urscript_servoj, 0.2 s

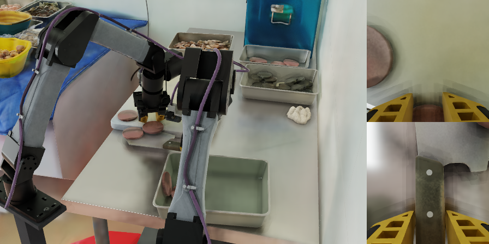R joints 23 133 104 -60 -29 -85, 378 21 27, -18 45 -87, 95 32 -3, 28. L joints -13 121 87 -47 -17 -58, 431 185 35, 22 26 -94, 73 -68 -2, 26. Camera -421 -526 687, 70 49 -52, 57 -82 0
servoj([0.4022, 2.3246, 1.8111, -1.0423, -0.5055, -1.4821]) # right
rq_move(178) # right
servoj([-0.2189, 2.1081, 1.5244, -0.8227, -0.3043, -1.0066]) # left
rq_move(183) # left

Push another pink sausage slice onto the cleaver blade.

rq_move(255) # right
servoj([-0.2592, 2.0592, 1.4725, -0.8384, -0.2420, -0.9760]) # left
rq_move(188) # left
